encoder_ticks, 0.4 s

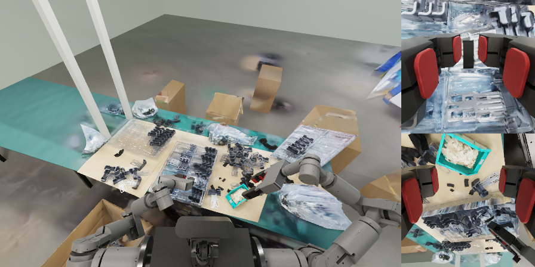R joints 25 36 9 -110 -68 -90 7, 418 -305 238, 22 31 -93, -81 58 0, 106. L joints -120 -100 155 -116 3 110 -52, 540 82 113, 56 -25 -79, -33 -94 7, 39. Camera -116 28 1238, 70 -2 -71, 0 -100 3
2327,2462,2155,792,1274,1029,2129,106,680,905,3812,725,2083,3305,1453,39

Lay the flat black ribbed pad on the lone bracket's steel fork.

2326,2460,2156,789,1274,1033,2127,106,697,905,3818,727,2105,3296,1460,35
